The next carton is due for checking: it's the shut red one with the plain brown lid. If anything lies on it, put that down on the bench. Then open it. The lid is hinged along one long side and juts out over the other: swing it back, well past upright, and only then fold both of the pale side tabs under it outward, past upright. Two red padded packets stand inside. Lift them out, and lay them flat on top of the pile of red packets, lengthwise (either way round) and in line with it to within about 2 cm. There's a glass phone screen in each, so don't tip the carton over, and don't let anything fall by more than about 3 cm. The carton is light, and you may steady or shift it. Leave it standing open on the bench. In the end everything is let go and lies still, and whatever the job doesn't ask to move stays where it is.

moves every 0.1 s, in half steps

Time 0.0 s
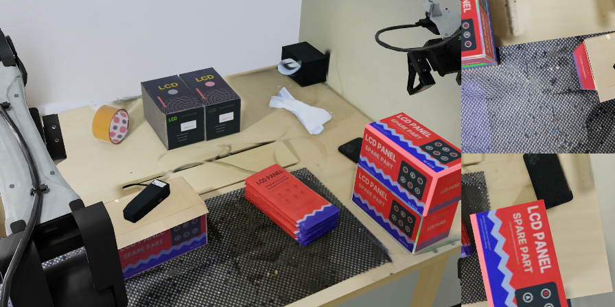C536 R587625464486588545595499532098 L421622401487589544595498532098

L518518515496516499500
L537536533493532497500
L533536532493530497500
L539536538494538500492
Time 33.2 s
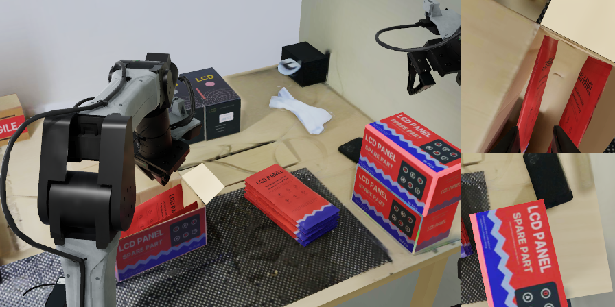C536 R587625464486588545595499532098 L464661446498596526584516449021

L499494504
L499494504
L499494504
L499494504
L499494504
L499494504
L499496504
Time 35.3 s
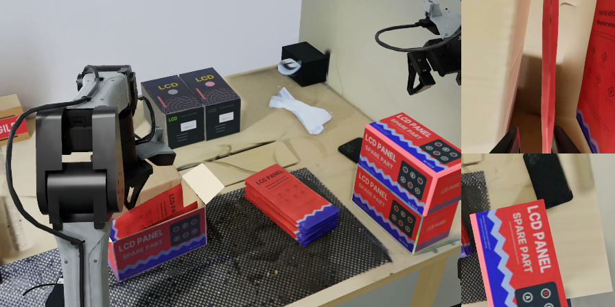C536 R587625464486588545595499532098 L449671441498600500568501427021

L518556498489508500500
L537536520497504501500
L543534527
L548536526
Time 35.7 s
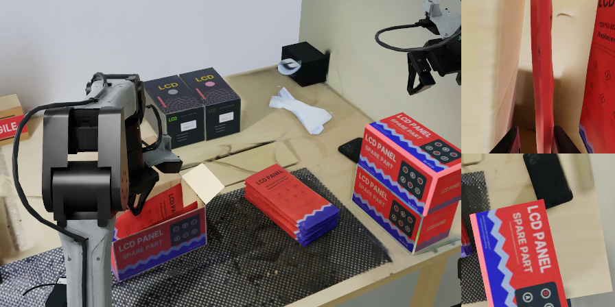C536 R587625464486588545595499532098 L452676443498600499565501424021

L533532514
L520526510496496500500
L511520506496496500495
L511520506496496500495
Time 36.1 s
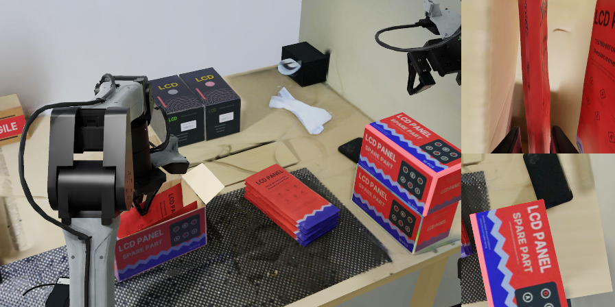C536 R587625464486588545595499532098 L454678444498600499565501424019

L509520503496496500492
L509518503496498500492
L509518503496498500494
L510518502
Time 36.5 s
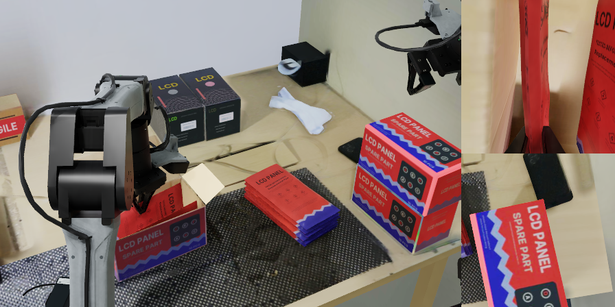C536 R587625464486588545595499532098 L454678444498600499565501424009

L510518502
L510520502
L510520502
L510520502496498500495
L510518502496498500495
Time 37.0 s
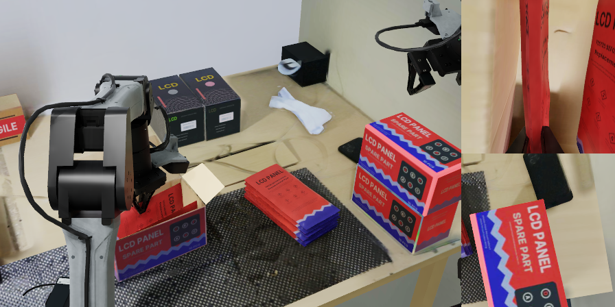C536 R587625464486588545595499532098 L454678444498600499565501424008

L510520502496498500495
L510520502496498500495
L510520502496498500495
L510520502496498500506
L511484498497498501500
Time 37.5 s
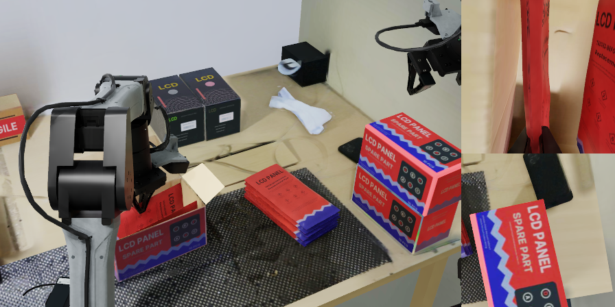C536 R587625464486588545595499532098 L455678445498600499565501424007

L514448492502498501500
L513432494500498500500
L508426496497498501500
L506396500509500503500
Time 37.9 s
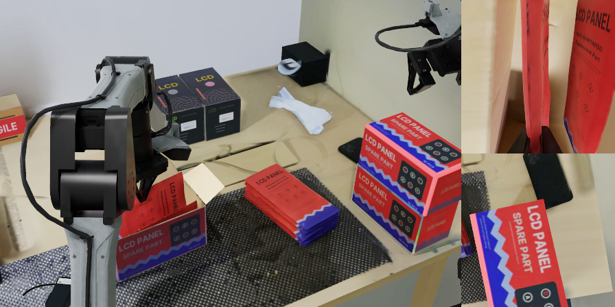C536 R587625464486588545595499532098 L456668443498600497566499425007

L509382499517500506500
L515382488525500514500
L519376484533498521500
L548380486540500525500
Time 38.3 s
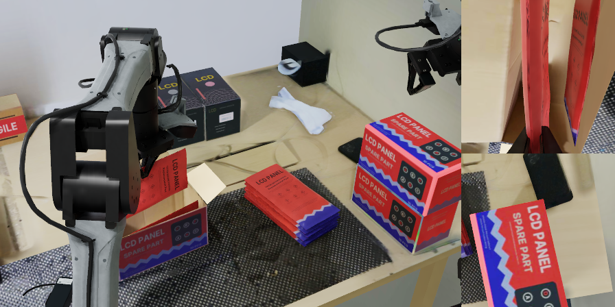C536 R587625464486588545595499532098 L458655443492600504565508424007

L575384494545500528500
L579424500535512521500
L565462503526522516500
L548484507520532510500
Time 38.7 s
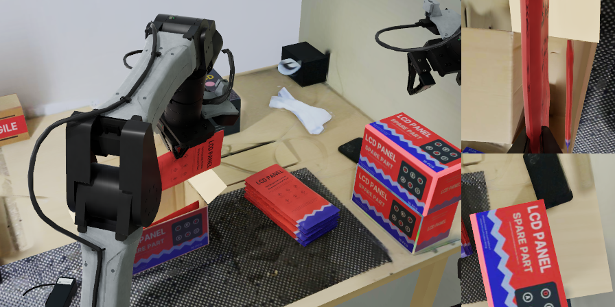C536 R587625464486588545595499532098 L475645444484596524554529421007

L544490503516540504500
L546486502514548503500
L551482502515554501500
L552482502515556501500
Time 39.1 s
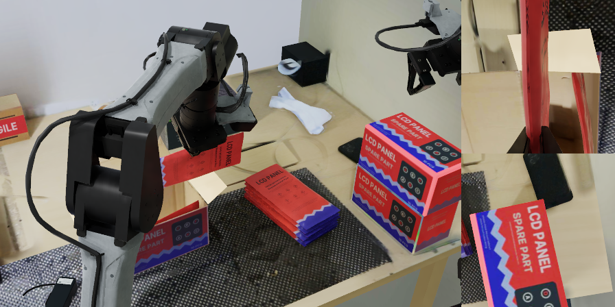C536 R587625464486588545595499532098 L482646448489593535536537414007

L553484501515558501500
L556486499515558501500
L556486498513558499500
L556484498513558499500
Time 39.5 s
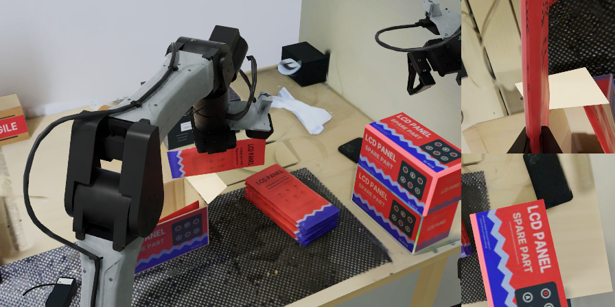C536 R587625464486588545595499532098 L491647451500590544513543411007

L556484499515560499500
L559498501511560500500
L561516501508560501500
L565516503508560501500
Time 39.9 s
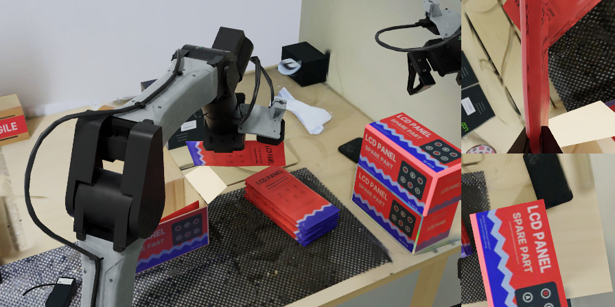C536 R587625464486588545595499532098 L499647454513586549490551414007

L563520502508560501500
L567508510511560500500
L570498513513560499500
L573496516516562497500
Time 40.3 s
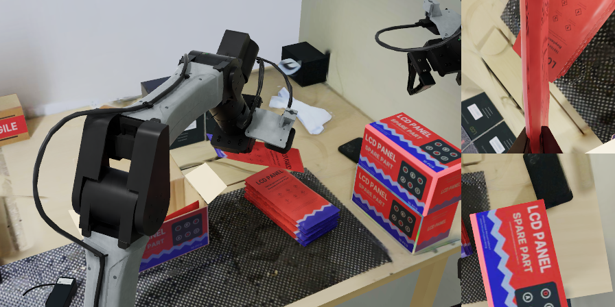C536 R587625464486588545595499532098 L507649457526583549468556423007

L577488518518562496500
L574492513517560496500
L569496509514556497500
L558498505511548498500
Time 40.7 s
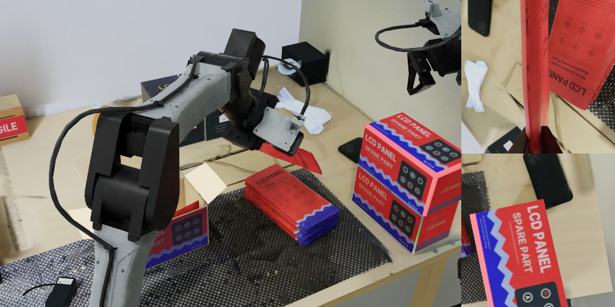C536 R587625464486588545595499532098 L516649461539579547451561438007

L552496502510542497500
L547494500510536497500
L542494496508532496500
L538498495505528498500
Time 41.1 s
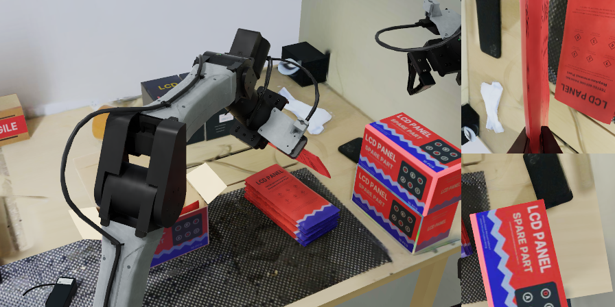C536 R587625464486588545595499532098 L521650462546577544443564448007

L534498495503524497500
L521498495501516496500
L507496492501510498500
L503494493501506498500
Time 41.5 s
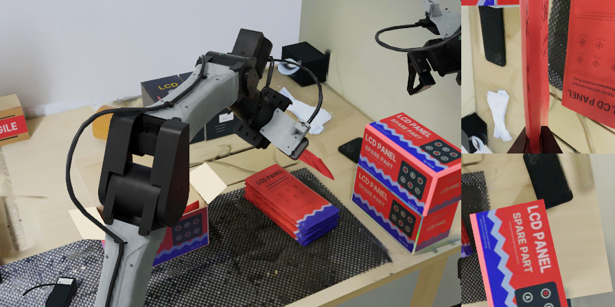C536 R587625464486588545595499532098 L522650463548577542440564452007

L503494493
L503494493
L503494493
L503494493
L503494493
L503494493
L503494493
L503494493
L503496493
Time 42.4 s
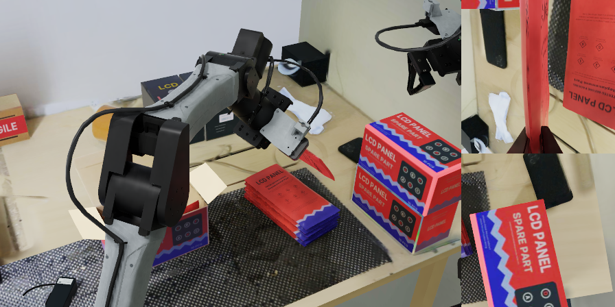C536 R587625464486588545595499532098 L523650462549576542440564453007

L502496494
L500496496
L499494497
L499494497
L499494497
L499494497
L499496497
L499494497
L499496497
L499496497
L493512495501498498500
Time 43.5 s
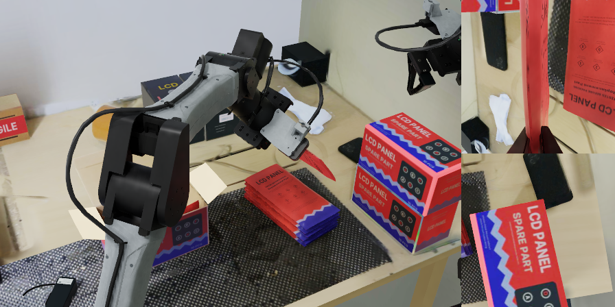C536 R587625464486588545595499532098 L523651462550576541440565453007

L489528494501496496500
L487548495501494498500
L486554497503494499500
L487560500500494500500
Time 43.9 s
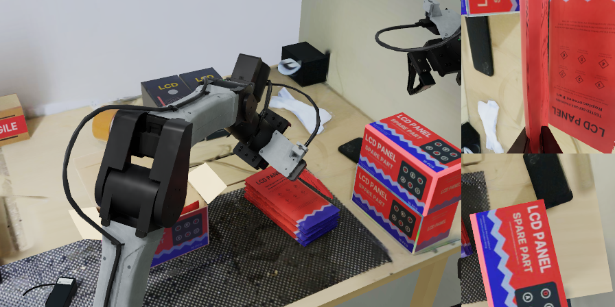C536 R587625464486588545595499532098 L523662461550576541440565453007

L488564498495494502500
L490552503495494502500
L492550505497494501500
L492558505495494502500
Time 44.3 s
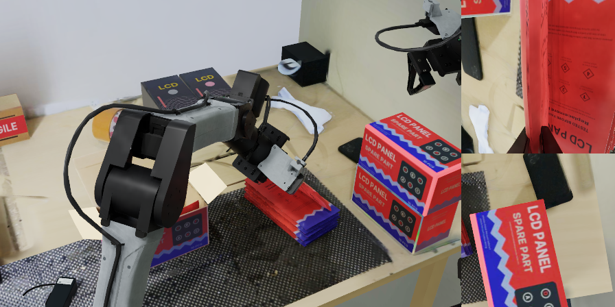C536 R587625464486588545595499532098 L522668461550576541440565454007

L489552500492494504500
L487548500490494505500
L485536499492494504514
L485524499497492503506
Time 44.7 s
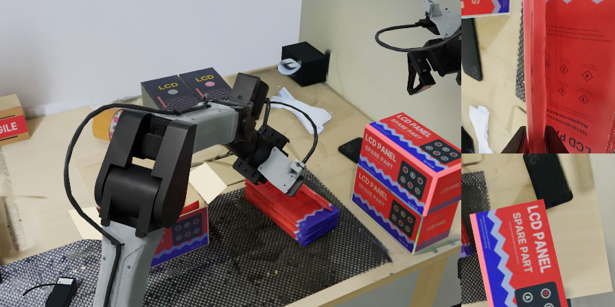C536 R587625464486588545595499532098 L523669461551575542440566454012

L488524491502490505513
L493518489509488505509
L493530491509484510515
L498538499510480512510
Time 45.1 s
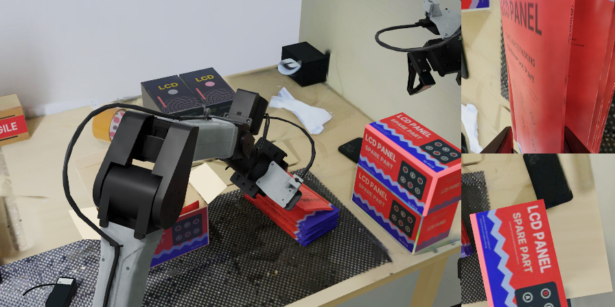C536 R587625464486588545595499532098 L521675460548576545440565454029

L507526509507484511505
L512512519504486508500
L490500515497490514500
L472498507492492522500
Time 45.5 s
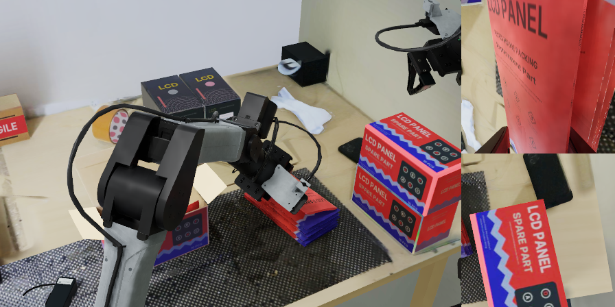C536 R587625464486588545595499532098 L522676460542577548439563453034

L458504497486494527500
L452506497486496531500
L469458503499496515500
L481412510511494498500
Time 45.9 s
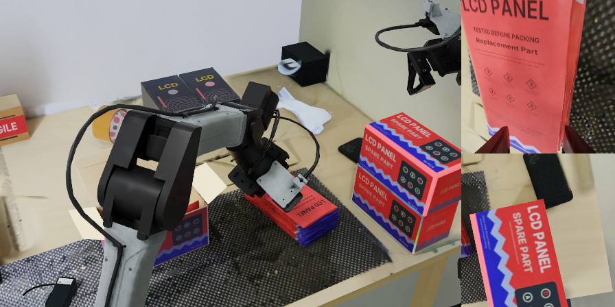C536 R587625464486588545595499532098 L518675456532586540432550447034

L461402496508476490495
L434390482502460488495
L421406477496448488492
L416440473489442489492
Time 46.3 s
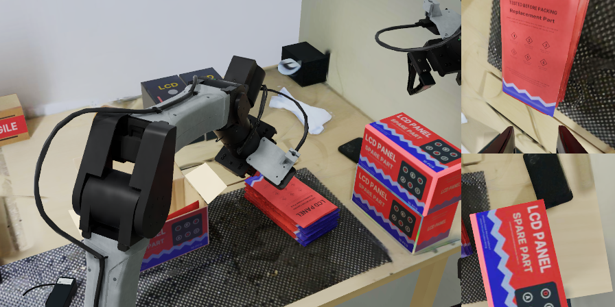C536 R587625464486588545595499532098 L510658452531584545443554438025

L420478474485438490495
L424496476484436492500
L426502477484436492500
L427502479486436493500
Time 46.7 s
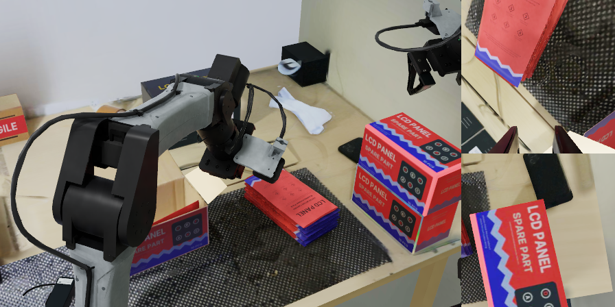C536 R587625464486588545595499532098 L501657447523587544465549420023

L427502479486436491500
L429502480486434491500
L429502478486434491500
L429502478486434491500
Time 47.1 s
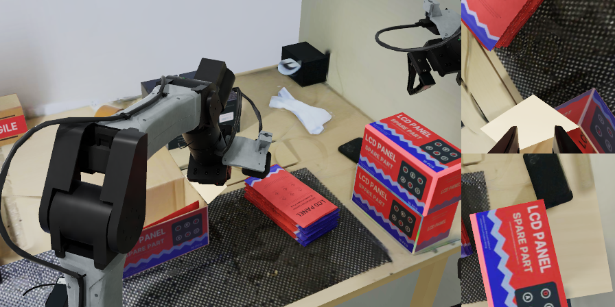C536 R587625464486588545595499532098 L492658443515590541491543410023

L430504476486436493500
L432502477486436493500
L432502477488436491500
L431502479488436491500
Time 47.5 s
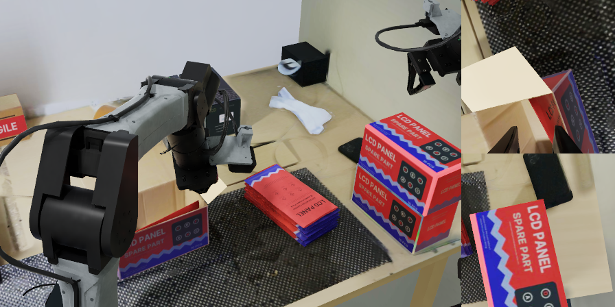C536 R587625464486588545595499532098 L483659439508593536519534408023

L432502477488438493500
L437502479489442494500
L449502483493452495500
L454502485493458497500
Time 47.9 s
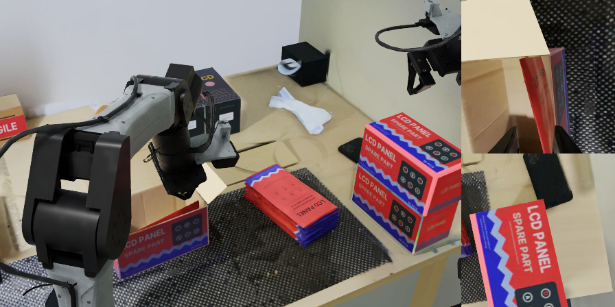C536 R587625464486588545595499532098 L476660435504595531542526413023

L461502485494464498500
L462500488494468498500
L464500489496472499500
L467500490496474500500
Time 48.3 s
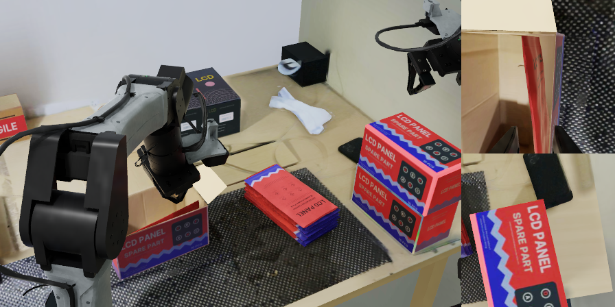C536 R587625464486588545595499532098 L473660434503596528552522418023

L478500496499482502500
L488500504501488503500
L489500507502492505500
L489500507502494505500
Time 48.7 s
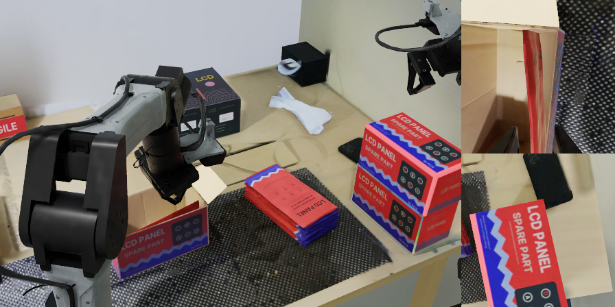C536 R587625464486588545595499532098 L472660433503596527556521420023

L489500507502494505500
L489500507502494505500
L489500507502494505500
L489500507502494505500
L489500507502494505500
L489500507502494505500
L492500505
L494500504
L497500503
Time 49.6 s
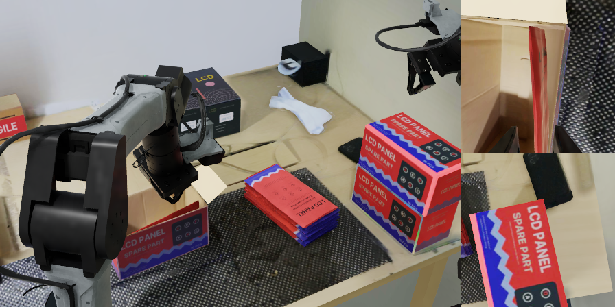C536 R587625464486588545595499532098 L471660434500596528557522421023

hold
hold
hold
L488518508485498501500
L479538516470496501500
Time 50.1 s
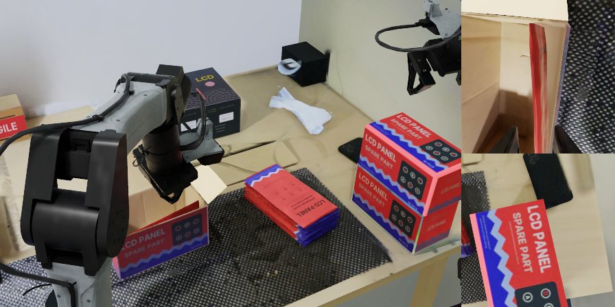C536 R587625464486588545595499532098 L471660434500596526558522421023

L467560520460492504500
L464572516457492505500
L475576504466496505500
L482578497478498502500
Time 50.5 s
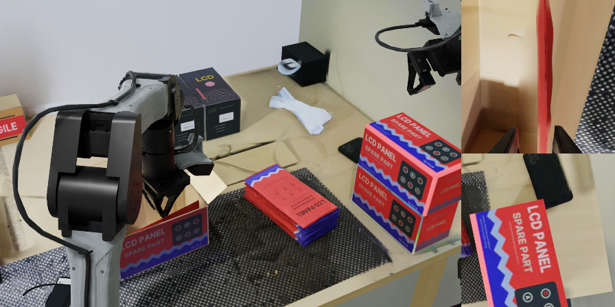C536 R587625464486588545595499532098 L465672436495600503562505421023

L488560491487500501500
L483556487489500500500
L481558489490502498500
L483548489490502498500
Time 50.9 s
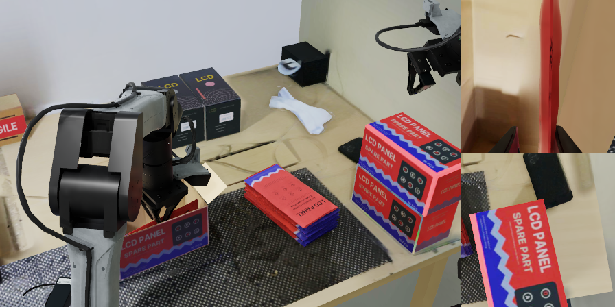C536 R587625464486588545595499532098 L464678437495600502563505422023

L488536487489502500500
L494524487492504499495
L495520490492504499495
L496520488492504499492
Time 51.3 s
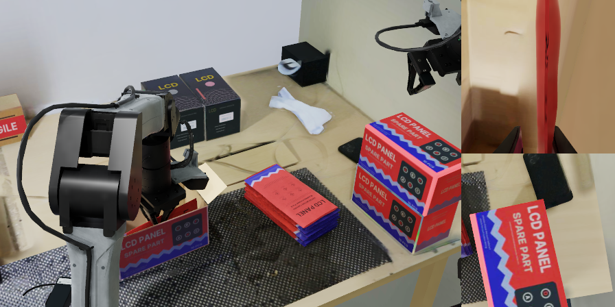C536 R587625464486588545595499532098 L463680437495600501563504422018

L495518490492504499492
L495520490492504499493
L495520490492502499500
L495518490492502499500
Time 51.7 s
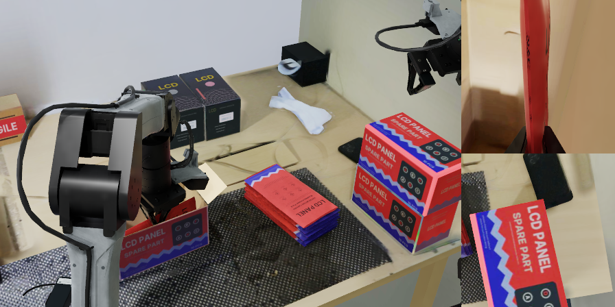C536 R587625464486588545595499532098 L463680437495600501562504422009

L495518490492502499500
L495520490492502499500
L495518490492502499495
L495520490492502499495
L495518490492502499495
L495520490492502499495
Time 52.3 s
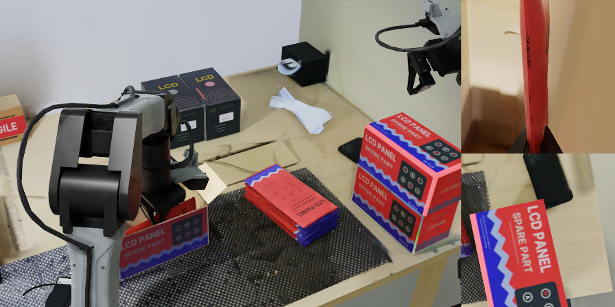C536 R587625464486588545595499532098 L463680437495600501562504422007

L495520490492502499495
L495518490492502499506
L494490500496502499500
L494462511
L493432514
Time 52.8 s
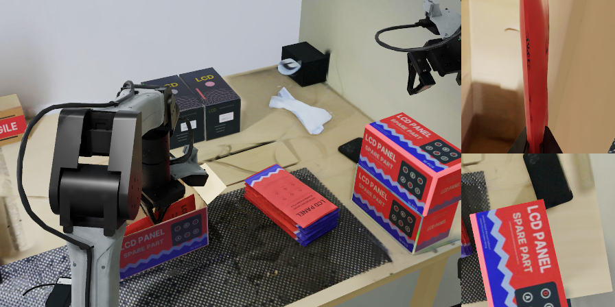C536 R587625464486588545595499532098 L463676437494600499563503422007

L494418517
L500408506506502500500
L507400503509502503500
L510388497516502508500
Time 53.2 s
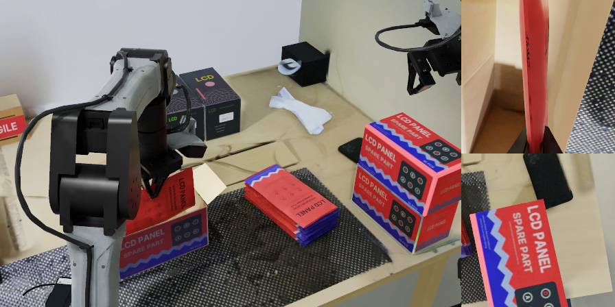C536 R587625464486588545595499532098 L462660438494600501563505422007

L513374494526502512500
L544382495532502516500
L572390501539504521500
L577432505534516519500
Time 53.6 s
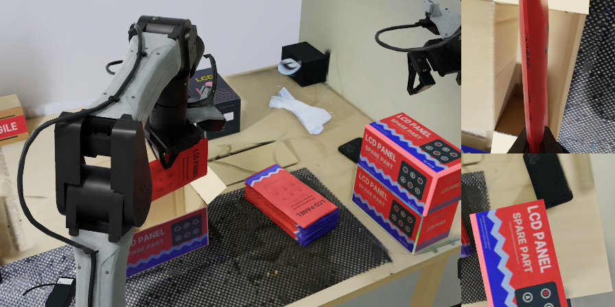C536 R587625464486588545595499532098 L472645438486598516558521421007

L564470507524524515500
L549490512518534509500
L545498510513542505500
L550494510512550502500
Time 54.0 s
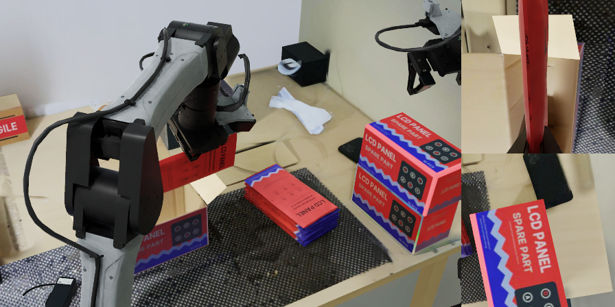C536 R587625464486588545595499532098 L481645442487595529545532417007

L551490506513554500500
L554490505513556500500
L554490503513558500500
L556492504513558500500
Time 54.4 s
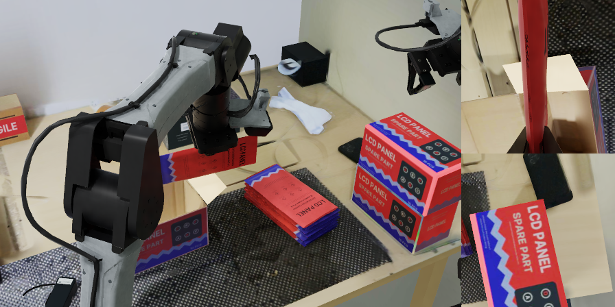C536 R587625464486588545595499532098 L489645446495592540524540411007

L557492502513560500500
L557492502513560500500
L559492503513560500500
L561506503509560499500
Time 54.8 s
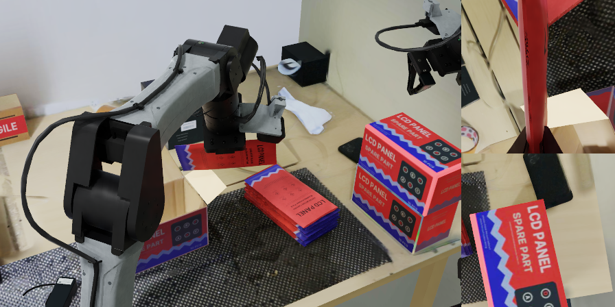C536 R587625464486588545595499532098 L497646450506588547501547412007

L562522506506560500500
L564524507506562502500
L566524505506562502500
L570514511511562500500
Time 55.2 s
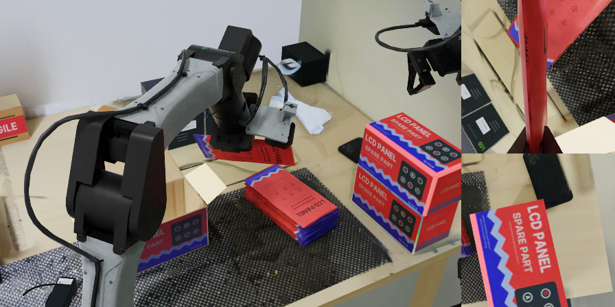C536 R587625464486588545595499532098 L504646453519585550479553418007

L574498519516562497500
L574498519516562497500
L577500518516562497500
L575504515513562499500
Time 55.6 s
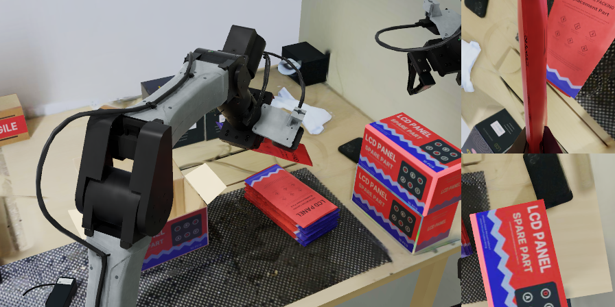C536 R587625464486588545595499532098 L511646457532580550462559429007

L570504511511558498500
L562502506510548497500
L555502501510542497500
L549502501508538496500
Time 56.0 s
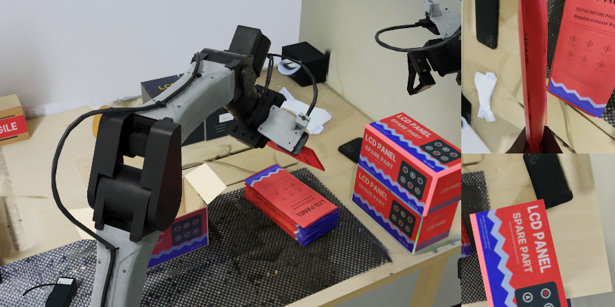C536 R587625464486588545595499532098 L519647460542578546447563443007

L546502502508534496500
L542504501505530498500
L539504499503526497500
L527502497503520499500
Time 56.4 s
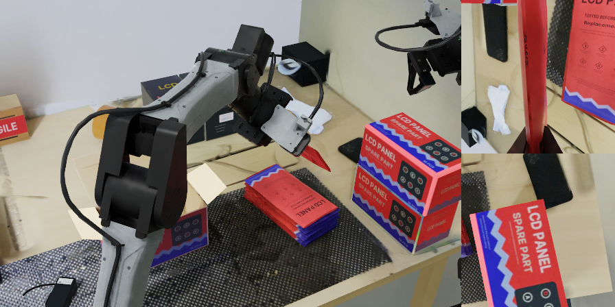C536 R587625464486588545595499532098 L522647461547576544442564450007

L514502492501512498500
L510500491499508497500
L509502493499508497500
L510502491499508497500
L510502491499508497500
L510502491499508497500
L510502491499508497500
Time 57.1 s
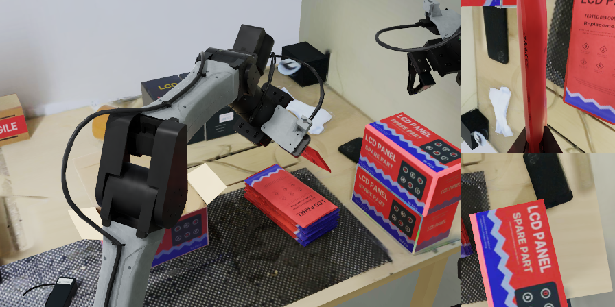C536 R587625464486588545595499532098 L522647461548576544441564451007

L510502491499508497500
L509502493499506497500
L507502494
L506502496
